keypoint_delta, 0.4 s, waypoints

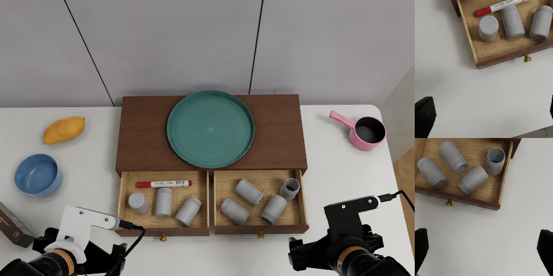R 204 739 140, -11 88 46, 98 2 21, 100. L -225 737 132, 14 89 43, 97 -3 -25, 100. Camera 969, -1 90 43, 100 2 0

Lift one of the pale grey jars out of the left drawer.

R413524597512508503515504482 L606526599482504518476497485
